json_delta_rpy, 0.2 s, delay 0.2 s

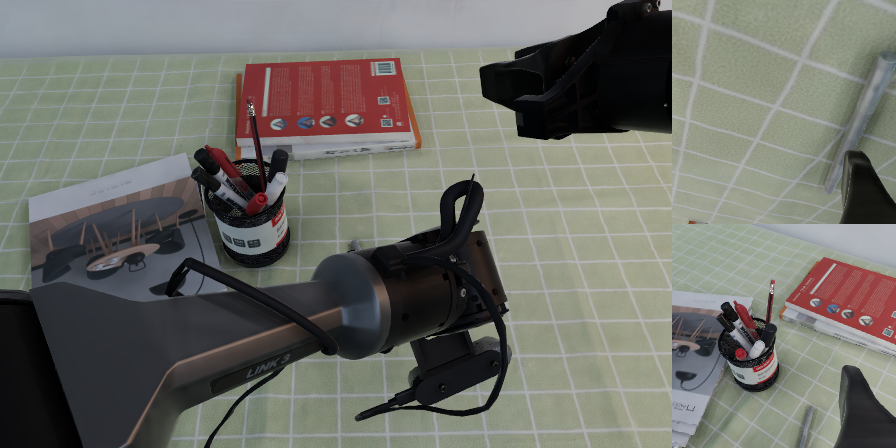R 328 -72 328, 68 55 -48, 59 -80 -9, 25. L 313 -5 62, 44 11 -89, -37 93 -7, 21. Camera 21 32 558, 62 3 -78, 2 -100 -3

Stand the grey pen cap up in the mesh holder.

{"left": {"position": {"x": -0.3, "y": 0.0, "z": -1.4}, "rotation": {"roll": 0.4, "pitch": 0.2, "yaw": -0.1}}}
